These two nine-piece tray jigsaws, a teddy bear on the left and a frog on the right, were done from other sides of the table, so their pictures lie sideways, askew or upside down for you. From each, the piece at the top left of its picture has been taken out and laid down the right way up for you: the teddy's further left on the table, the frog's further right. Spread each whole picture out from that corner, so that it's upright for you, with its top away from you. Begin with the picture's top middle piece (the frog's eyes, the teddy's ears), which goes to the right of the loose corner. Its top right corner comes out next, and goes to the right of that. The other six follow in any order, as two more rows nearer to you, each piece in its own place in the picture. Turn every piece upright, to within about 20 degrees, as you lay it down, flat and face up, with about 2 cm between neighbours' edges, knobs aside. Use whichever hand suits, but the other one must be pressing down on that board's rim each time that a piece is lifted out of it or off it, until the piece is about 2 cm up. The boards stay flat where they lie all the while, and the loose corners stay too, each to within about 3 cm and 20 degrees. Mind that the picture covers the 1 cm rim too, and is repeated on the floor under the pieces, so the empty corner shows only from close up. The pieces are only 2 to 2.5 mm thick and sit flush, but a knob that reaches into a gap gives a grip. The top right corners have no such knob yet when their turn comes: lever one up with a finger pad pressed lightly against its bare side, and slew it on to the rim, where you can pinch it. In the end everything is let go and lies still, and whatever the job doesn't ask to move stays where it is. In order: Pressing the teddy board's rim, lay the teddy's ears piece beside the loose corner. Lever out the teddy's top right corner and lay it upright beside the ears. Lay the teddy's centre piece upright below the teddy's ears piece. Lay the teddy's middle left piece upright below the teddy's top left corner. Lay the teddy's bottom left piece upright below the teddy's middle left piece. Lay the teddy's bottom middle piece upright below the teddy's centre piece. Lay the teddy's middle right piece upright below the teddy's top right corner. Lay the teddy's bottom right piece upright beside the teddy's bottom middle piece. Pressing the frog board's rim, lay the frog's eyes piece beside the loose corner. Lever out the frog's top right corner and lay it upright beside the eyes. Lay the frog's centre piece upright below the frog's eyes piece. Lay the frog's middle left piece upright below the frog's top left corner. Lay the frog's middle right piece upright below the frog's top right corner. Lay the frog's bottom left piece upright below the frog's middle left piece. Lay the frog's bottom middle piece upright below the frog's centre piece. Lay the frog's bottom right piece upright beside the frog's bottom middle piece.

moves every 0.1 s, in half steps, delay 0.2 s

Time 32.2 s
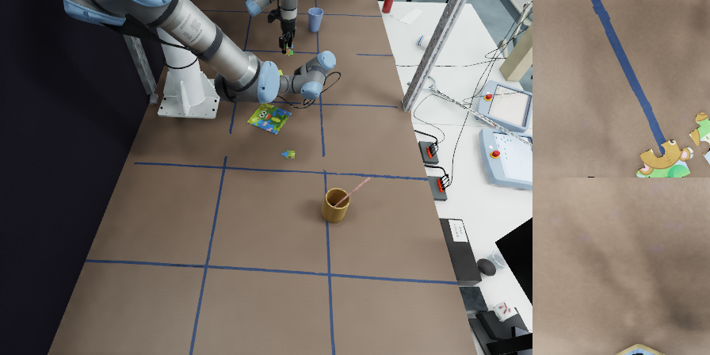C554 R525746566450575543435500424000 L528740626500600501554499584062

R499508492 L384532261500592500500
R499508492 L403522310500574500500
R499508492 L387516299498578500500
R499508492 L381510305498576500500
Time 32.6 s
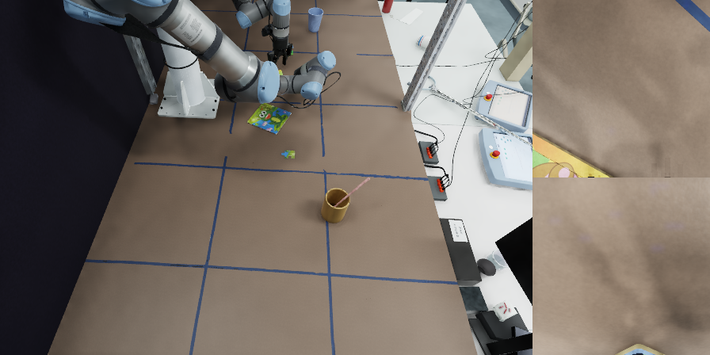C554 R525746566450575543435500424000 L517746598500600502581499558062

R499508492 L382504315498572500500
R499508492 L398500348498560500500
R499508492 L427498397498542500500
R499508492 L454498437500524500500
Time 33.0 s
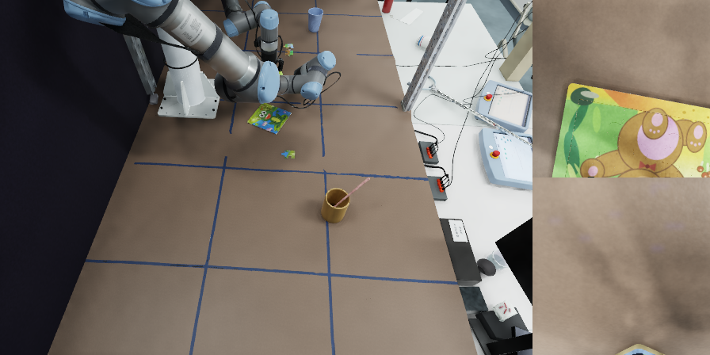C554 R525746566450575543435500424000 L504747575500600501595500530062

R499508492 L476500468500512500500
R499508492 L487500483500506500500
R499508492 L493500490
R499508492 L496500494
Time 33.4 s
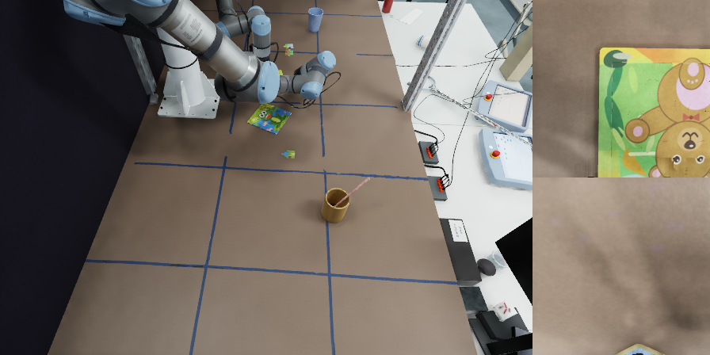C554 R525746566450575543435500424000 L497747566500600500598500517062

R499508492 L498500496
R499508492
R499508492
R499508492
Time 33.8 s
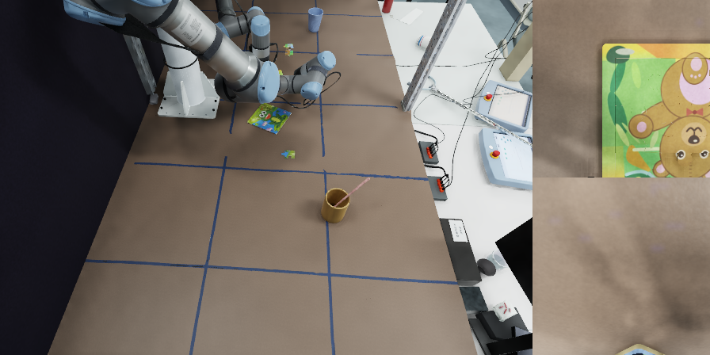C554 R525746566450575543435500424000 L497747565500600500599500516062

R499508492
R500508494
R499508492 L500502502
R499508492 L500504502
R499508492 L500506502
R499508492 L500508502
R499508492 L500510502
R499508492 L500510500
R499508492 L500510500
R500508494 L498508500
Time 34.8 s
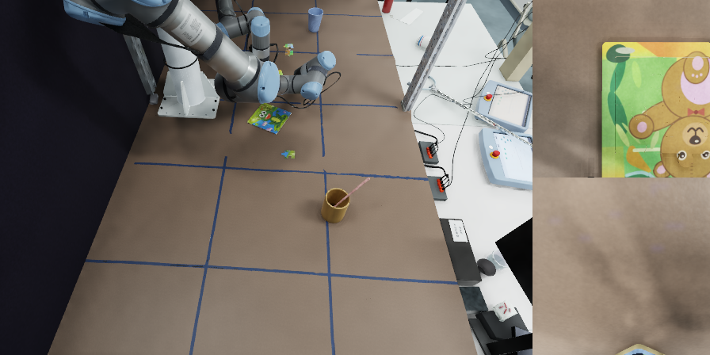C554 R525746566450575543435500424000 L497748565500600500599500516062

R499508492 L498504500
R499508492 L496502498
R499508492 L494500498
R499508492 L494500498
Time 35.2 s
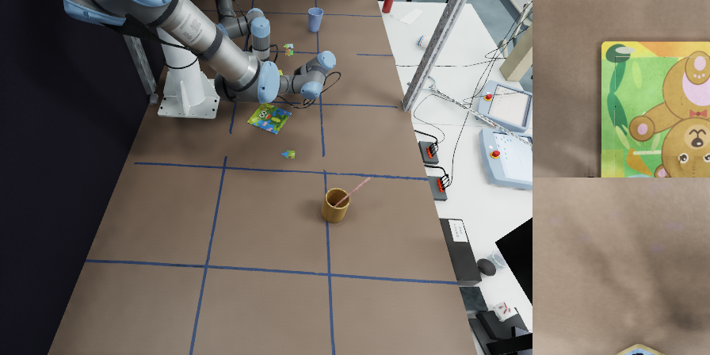C554 R525746566450575543435500424000 L497749565500600500599500517062

R499508492 L492500499
R499508492 L492500499
R499508492 L494500498
R499508492 L496500500
R499508492
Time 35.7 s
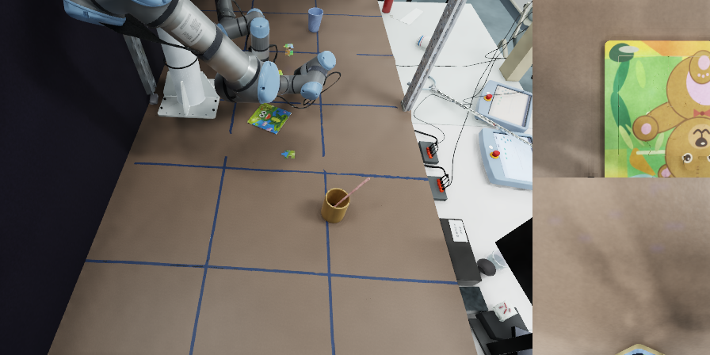C554 R525746566450575543435500424000 L496749565500600500599500517062

R499508492
R499508492
R499508492
R499508492
R499508492
R499508492 L498496498
R499508492 L496492498
R499508492 L496484498
R499508492 L494478498
R499508492 L497482492
R499510492 L499486488
R499510492 L501492486
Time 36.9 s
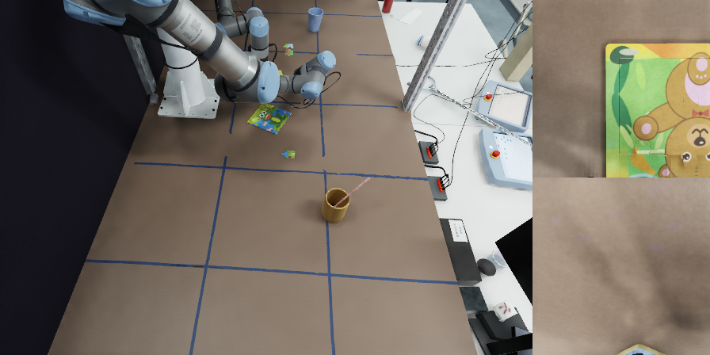C554 R525746566450575543435500424000 L496747565500600500599500517062

R499508492 L503496484
R499508492 L505500482
R499508492 L505504484
R500508494 L505506486
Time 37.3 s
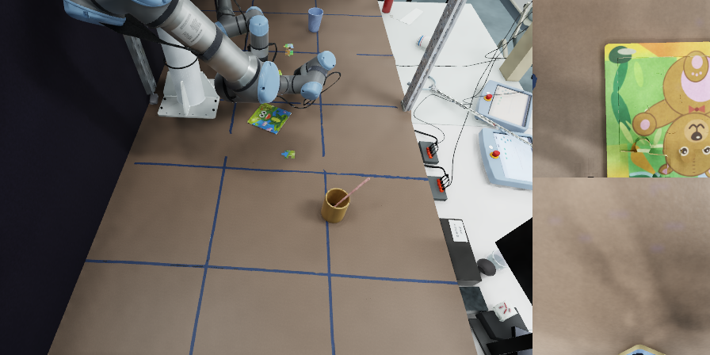C554 R524746566450575543435500424000 L495746564500600500599500516062

R500508494 L505504488
R500508494 L507502489
R499508492 L507500491
R499508492 L510498493
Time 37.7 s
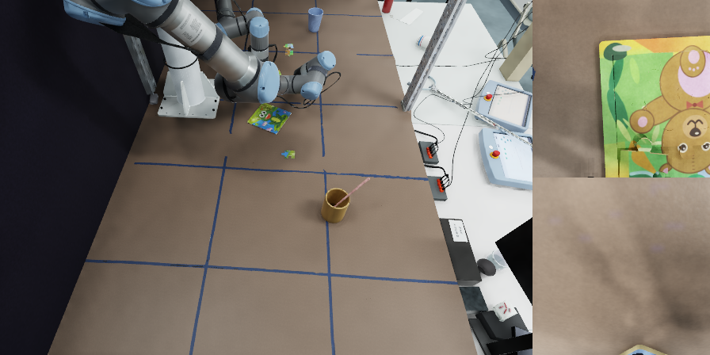C554 R524746566450575543435500424000 L496747562500600501599500516062

R499508492 L512496493
R500508494 L514496495
R500508494 L512496497
R499508492 L512496497500500500488
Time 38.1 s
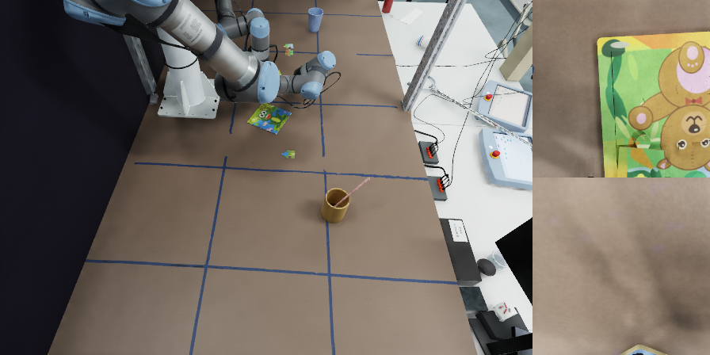C554 R524746566450575543435500424000 L496747562500600500599500516062

R499508492 L512496499500500500488
R499508492 L512496499500500500488
R500508494 L512496499
R500508494 L512498499
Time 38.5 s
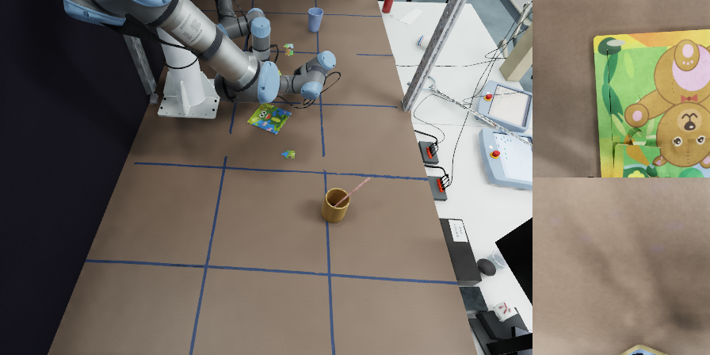C554 R524746566450575543435500424000 L497746561500600500599500516058

R500508494 L512498499
R499508492 L512498501
R499508492 L512496501
R499508492 L510496499
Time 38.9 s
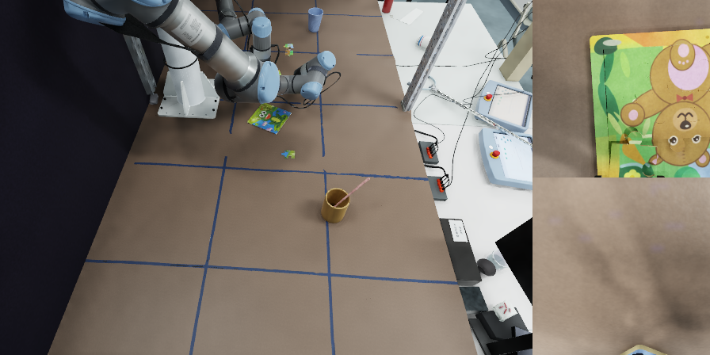C554 R524746566450575543435500424000 L498746561500600500599500516050

R500508494 L508498499
R500508494 L506498500
R500508494 L506498500
R499508492 L506498500
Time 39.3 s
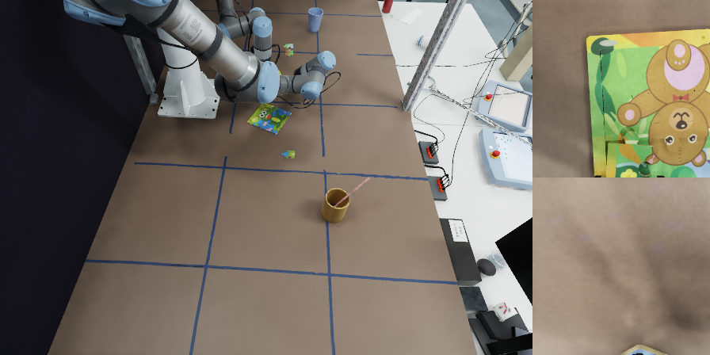C554 R524746566450575543435500424000 L499746561500600500599500516050

R499508492 L506500500
R499508492 L504500500
R500508494
R500508494
R500508494
R499508492
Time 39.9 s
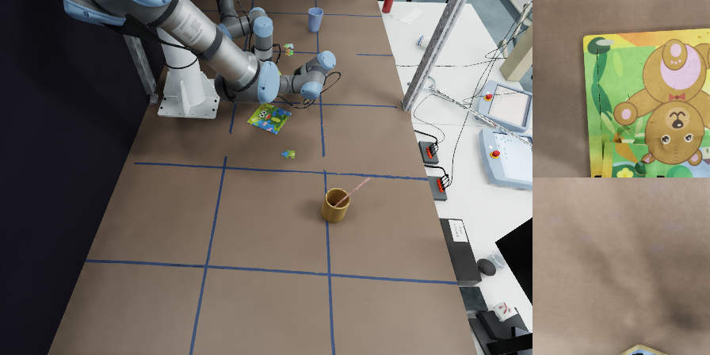C554 R524746566450575543435500424000 L500746561500600500599500516050

R499508492 L496500506500504500500
R500508494 L491504519500510500500
R500508494 L490504527500514500500
R500508494 L490504525500512500500
R499508492 L491502517500510500500
R499508492 L493502511
R500508494 L494500504
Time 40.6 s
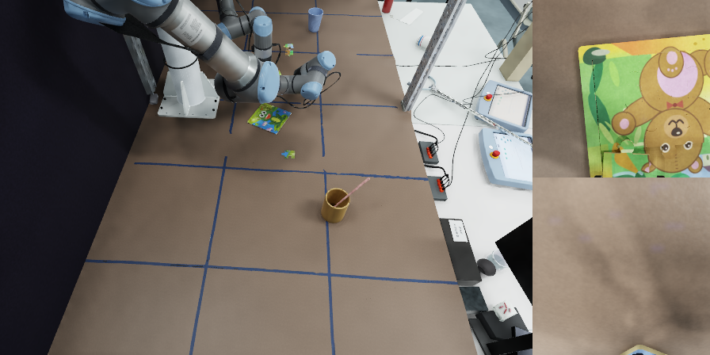C554 R524746566450575543435500424000 L499746564500600500599500512050

R500508494 L496500502
R500508494
R499508492
R499508492
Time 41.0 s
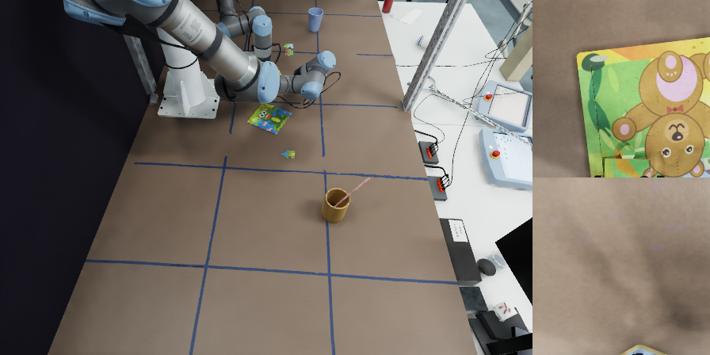C554 R524746566450575543435500424000 L498746565500600501599500510050

R499508492
R500508494
R500508494 L500504502
R500508494 L500508502
R499508492 L500508502
R499508492 L500508502
R499508492 L500506504
R500508494 L500504502
R500508494 L502504502500500500460
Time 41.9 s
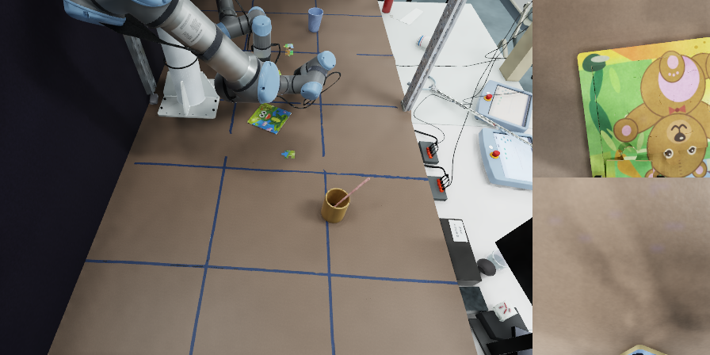C554 R524746566450575543435500424000 L498747565500600500600500510050

R500508494 L502502500500500500460
R499508492 L502500498500500500460
R499508492
R499508492 L502496502502500500460
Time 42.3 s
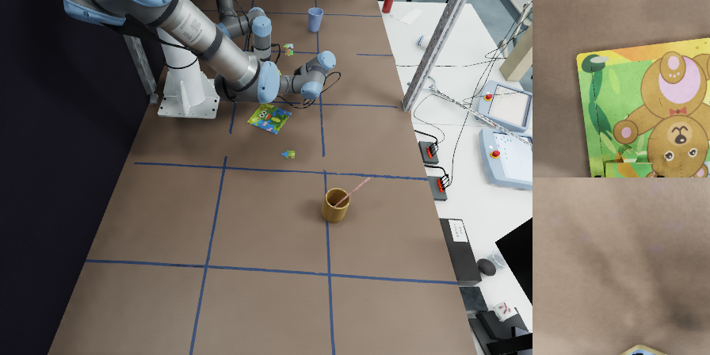C554 R524746566450575543435500424000 L498747565500600500600500510045

R500508494 L500494502502500500461
R500508494 L500488500500500500461
R500508494 L500484500
R499508492 L500458498
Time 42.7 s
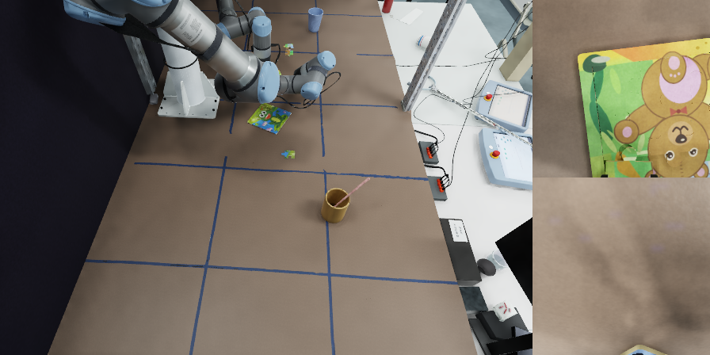C554 R524746566450575543435500424000 L498747565500600501600500510039

R499508492 L502434498
R499508492 L502440500
R499508492 L502452500
R500508494 L502470500
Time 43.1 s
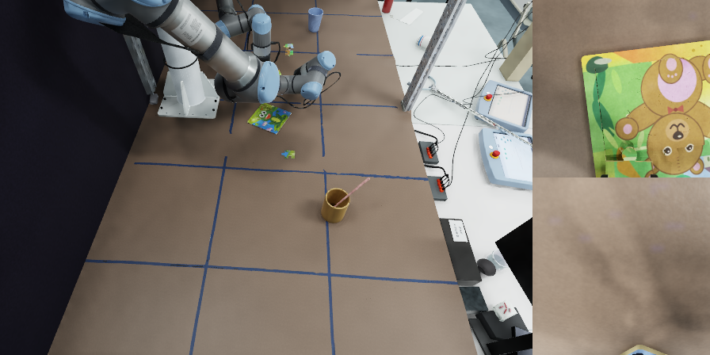C554 R524746566450575543435500424000 L498744565500600500600500510039

R500508494 L502482500
R499508492 L500490500
R499508492 L500494500
R499508492
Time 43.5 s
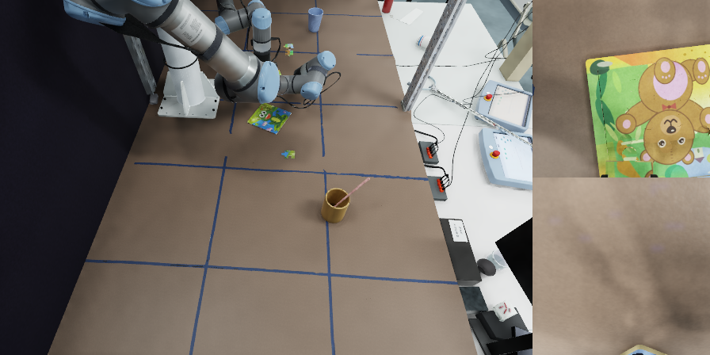C554 R524746566450575543435500424000 L498739565500600500600500510039

R499508492
R499508492
R500508494
R500508494 L504504504500496500490
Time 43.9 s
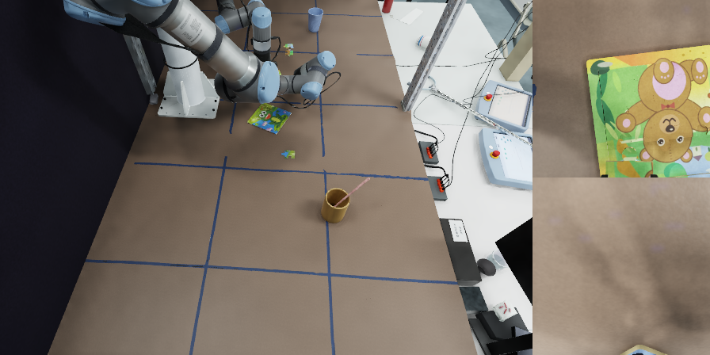C554 R524746566450575543435500424000 L498739565500600500600500510039

R500508494 L513506513500488500490
R499508492 L526512530502476500490
R499508492 L541518551502460500490
R499508492 L557522572502446500490
R499508492 L570526594502430500490
R499508492 L582528613502418500490
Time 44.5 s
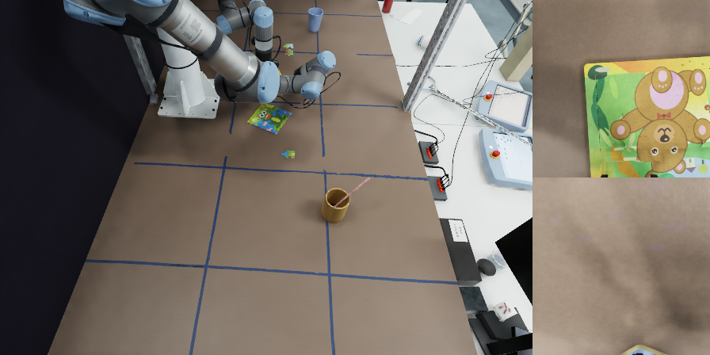C554 R524746566450575543435500424000 L501740568500600500598500518039

R500508494 L591528630502406500490
R500508494 L596528644500400500490
R500508494 L596526654500394500490
R499508492 L595522660500392498490
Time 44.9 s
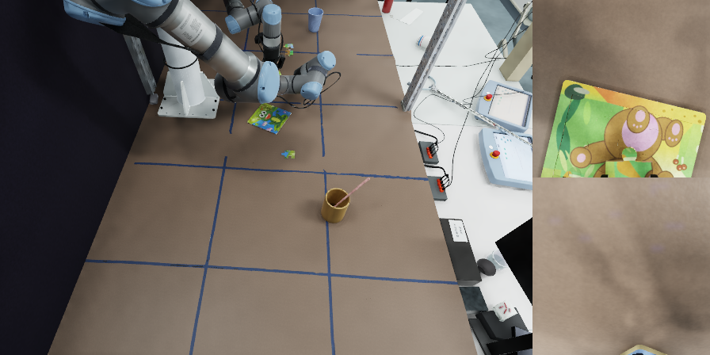C554 R524746566450575543435500424000 L510743580500600501587500549039

R499508492 L589518661500392498490
R499508492 L581514659500396500490
R499508492 L572510652500402500490
R500508494 L563508640498410500490
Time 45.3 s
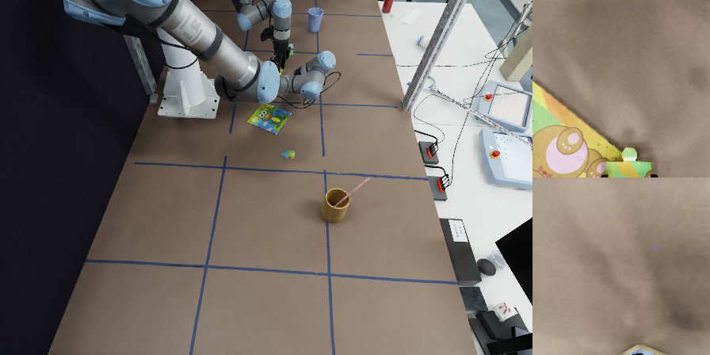C554 R524746566450575543435500424000 L521745599500600501558499582039

R500508494 L552504623498420500490
R500508494 L541504602498436500490
R499508492 L529502574500452500490
R499508492 L519502549500470500490
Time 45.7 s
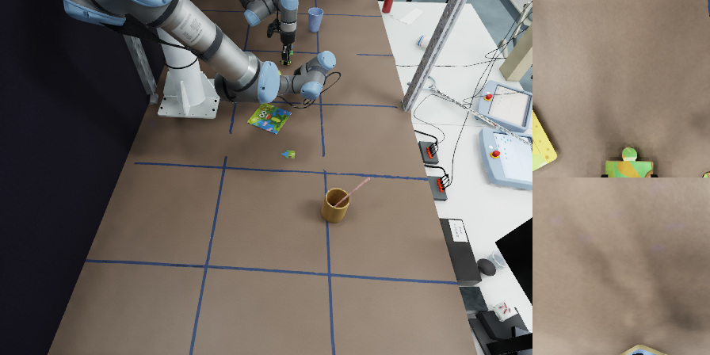C554 R524746566450575543435500424000 L529746616500600500523500597039

R499508492 L510502527500482500490
R499508492 L505502514500490500490
R500508494 L503502508
R500508494 L502502504
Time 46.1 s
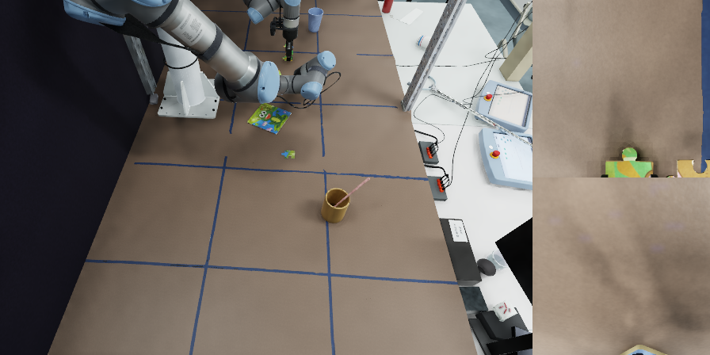C554 R524746566450575543435500424000 L532746623500600500508500600039

R499508492
R499508492
R499508492
R499508492
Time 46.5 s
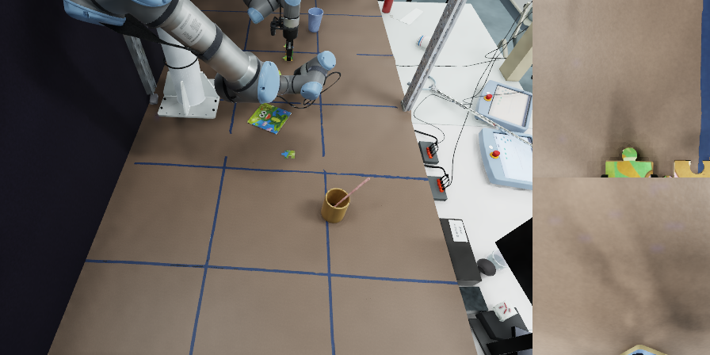C554 R524746566450575543435500424000 L532746624500600500506500600039

R500508494
R500508494
R499508492 L500502498
R499508492 L500504498
R499508492 L500506498
R499508492 L500508498
R499508492 L498506498500500500514
R500508494 L498506498500500500511
R500508494 L498502498500500500511
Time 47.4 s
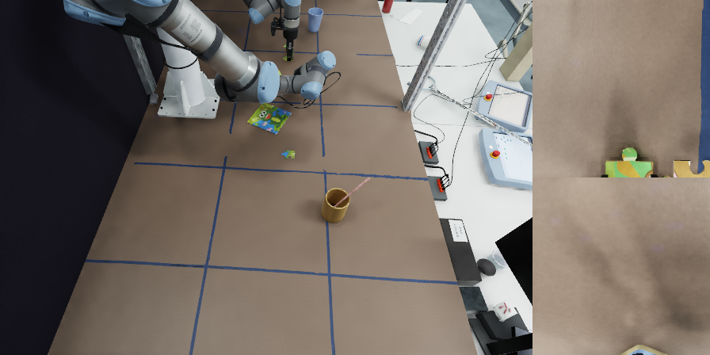C554 R524746566450575543435500424000 L532747624500600500506500600039

R499508492 L498498498500500500511
R499508492 L498480500500502500511
R499508492 L498462500
R499508492 L496456494500502500469
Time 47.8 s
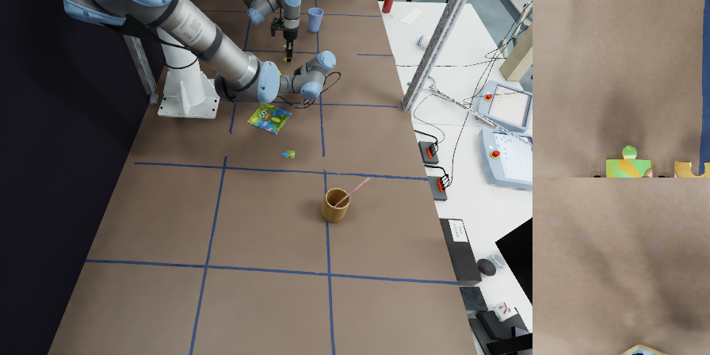C554 R524746566450575543435500424000 L532747624500600500506500600050

R499508492 L495456490500500500469
R500508494 L495468490500500500469
R500508494 L497480492
R500508494 L498488496500500500480
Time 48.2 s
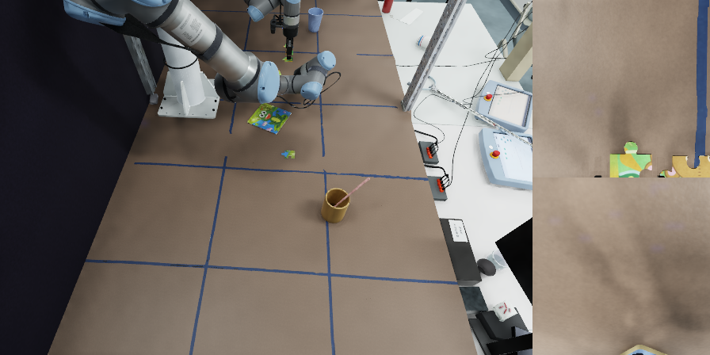C554 R524746566450575543435500424000 L532743623500600500506500600045

R499508492 L500494498500500500494
R499508492 L500496498
R499508492
R499508492
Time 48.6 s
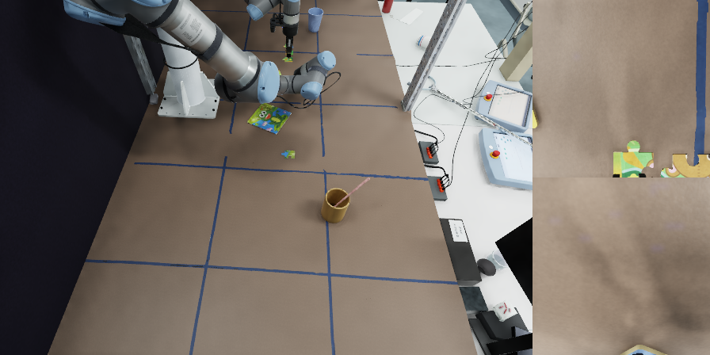C554 R524746566450575543435500424000 L531741622500600500506500600019

R500508494
R500508494
R499508492
R499508492
R499508492
R499508492 L498500496500504500500
R499508492 L495504482500512500500
R500508494 L490508463500526500500
R500508494 L480512437502544500500
R499508492 L470518412502562500500
R499508492 L461522390502578500500
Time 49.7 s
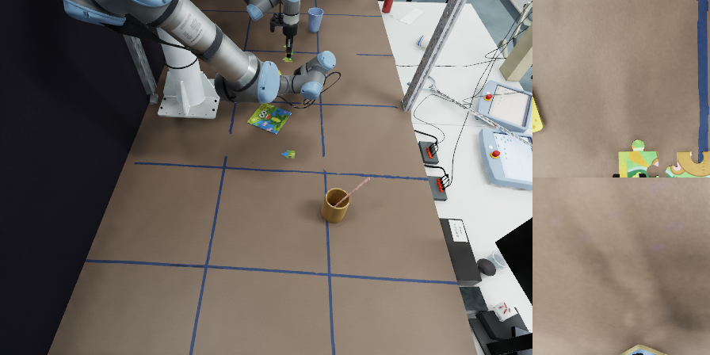C554 R524746566450575543435500424000 L531741620500600500511500599019

R499508492 L451522371502592500500
R499508492 L442522357502602500500
R499508492 L434520348502608500500
R500508494 L425518343500610500500
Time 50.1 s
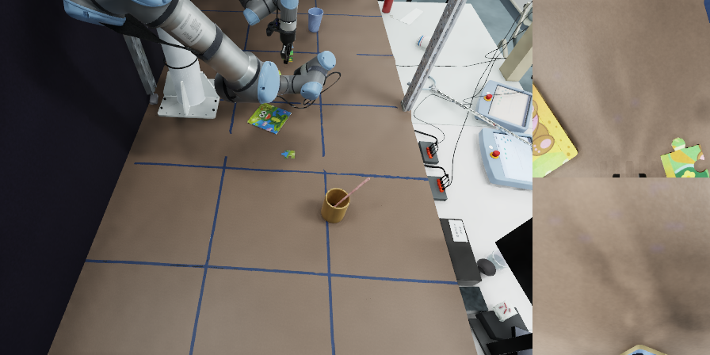C554 R524746566450575543435500424000 L527743608500600500540500592019

R500508494 L422514345500608500500
R500508494 L420510351500604500500
R499508492 L423508363500598500500
R499508492 L430504378500586500500
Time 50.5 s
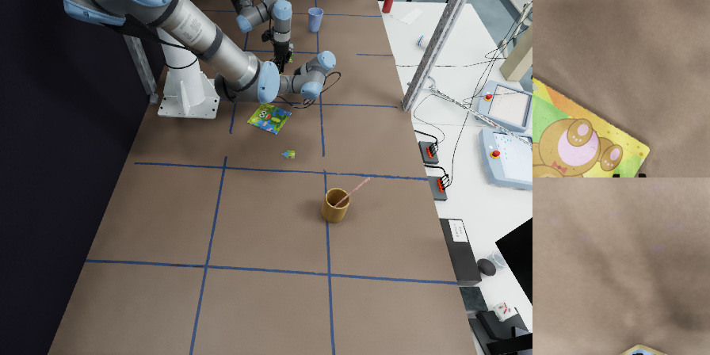C554 R524746566450575543435500424000 L519745589500600501576500565019

R499508492 L439504400500572500500
R499508492 L453502427500552500500
R499508492 L469502454500534500500
R500508494 L480502473500520500500
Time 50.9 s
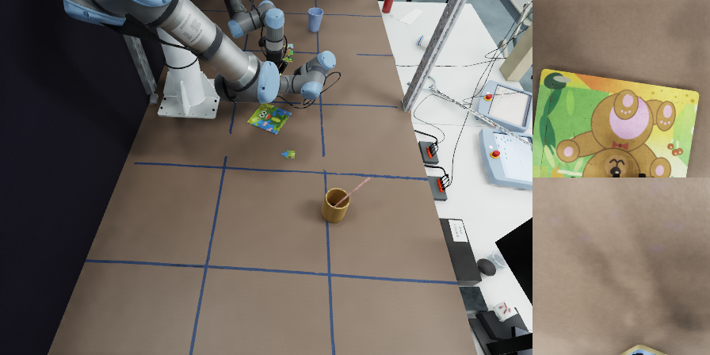C554 R524746566450575543435500424000 L511745574500600500594500533019

R500508494 L489504487500510500500
R499508492 L494504494
R499508492 L496504498
R499508492 L498504500
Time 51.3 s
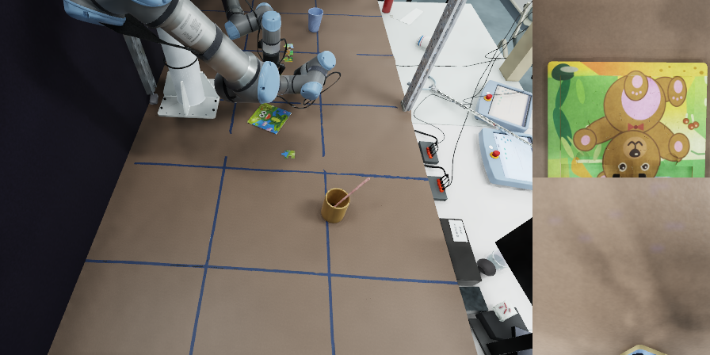C554 R524746566450575543435500424000 L508745570500600500597500522019

R499508492
R499508492
R500508494
R500508494
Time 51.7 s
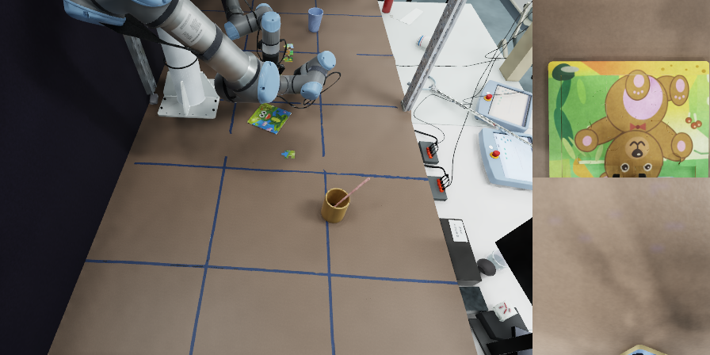C554 R524746566450575543435500424000 L508746570500600500598500522019

R499508492
R499508492 L500504502
R499508492 L500510504
R499508492 L500512504
R499508492 L498512504
R500508494 L498510504
R500508494 L498506502
R500508494 L498504502
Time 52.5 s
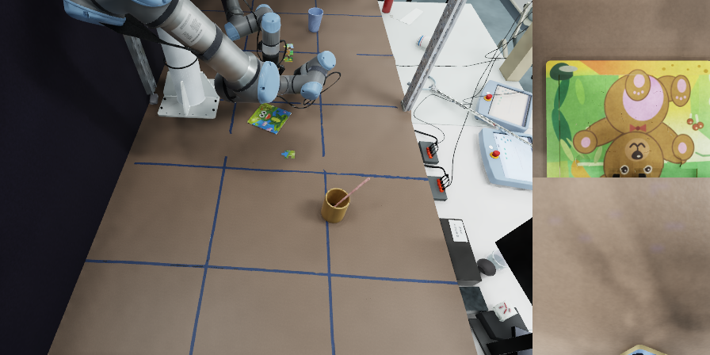C554 R524746566450575543435500424000 L508747570500600500598500522019

R499508492
R499508492 L500502500502500502481
R499508492 L500502500502500502481
R499508492 L500500498500500500481
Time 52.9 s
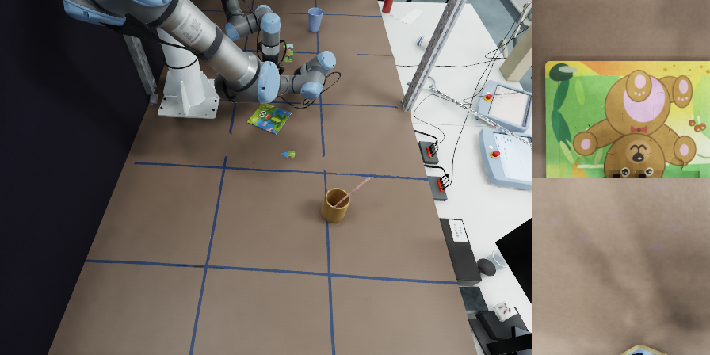C554 R524746566450575543435500424000 L507747570500600500598500522019

R500508494
R499508492 L502500500500500500490
R499508492 L502500500500500500490
R499508492 L502494500500500500490
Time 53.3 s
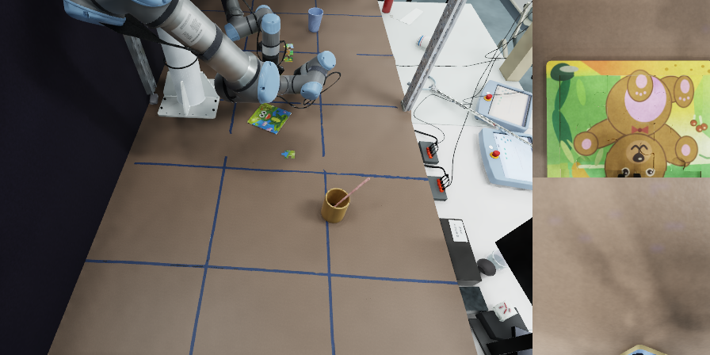C554 R524746566450575543435500424000 L507747570500600500598500522010

R499508492 L502490500
R500508494 L502464500
R499508492 L502438500
R499508492 L504434504
R499508492 L505440510
R499508492 L505458510
R499508492 L505474508
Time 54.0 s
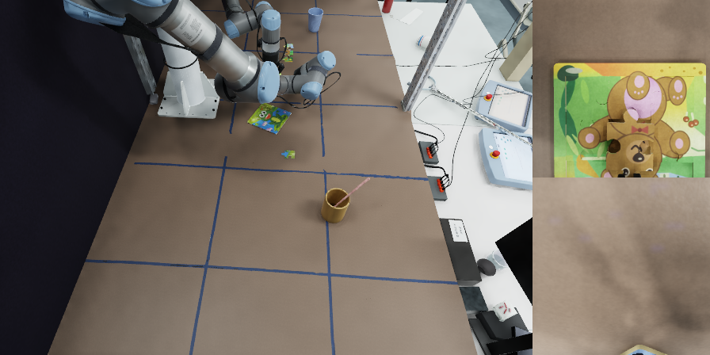C554 R524746566450575543435500424000 L507742570500600501598500522010

R499508492 L502484506
R500508494 L502490502
R500508494 L502492502
R499508492 L502494500
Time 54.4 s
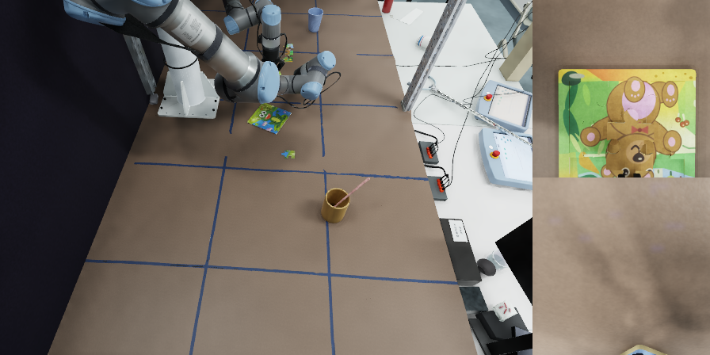C554 R524746566450575543435500424000 L508739571500600501598500522010

R499508492 L502496500
R499508492
R499508492
R499508492
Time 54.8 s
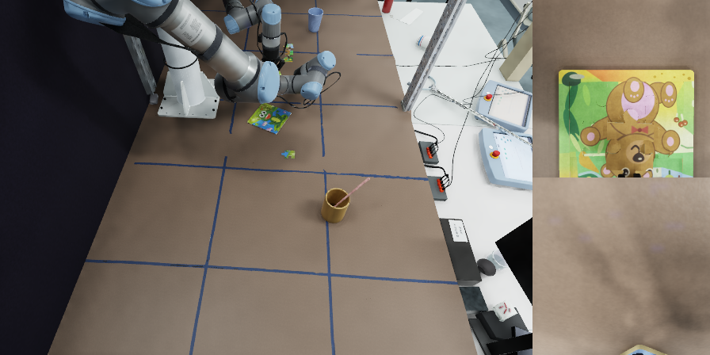C554 R524746566450575543435500424000 L508738571500600500598500522010

R500508494 L502502506500496500490
R499508492 L509508521500488500490
R499508492 L521514547500472500490
R499508492 L533522578500456500490
R499508492 L545528609500438500490
R499508492 L555532639502422500490
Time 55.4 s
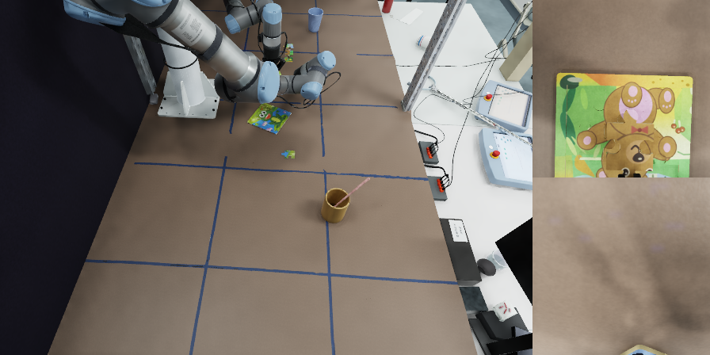C554 R524746566450575543435500424000 L509739574500600500596500527010

R500508494 L561532664502410500490
R500508494 L562532682500400500490
R499508492 L561528696500394500490
R499508492 L556524705500390500490
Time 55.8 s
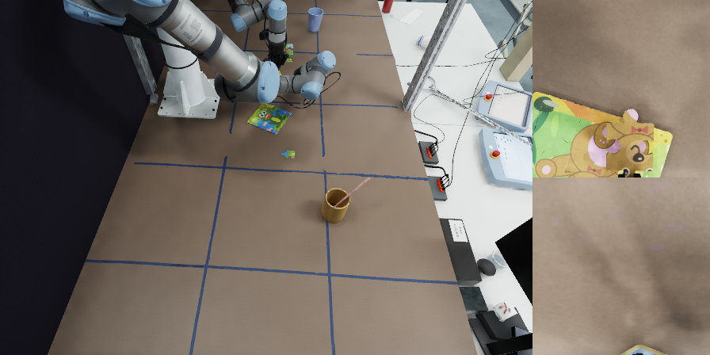C554 R524746566450575543435500424000 L515742589500600501584500554010

R499508492 L548518705500390500490
R499508492 L539512698500394500490
R499508492 L530506684500402498490
R500508494 L523502663500414498490
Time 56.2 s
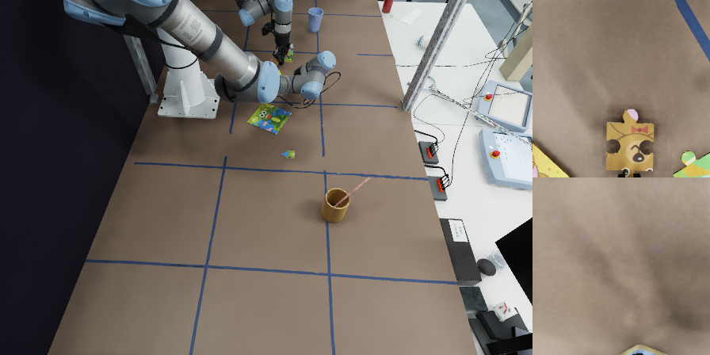C554 R524746566450575543435500424000 L522746613499600501552500585010

R500508494 L515500633498428498490
R500508494 L510498598498448500490
R499508492 L506498564498466500490
R499508492 L502498536500480500490
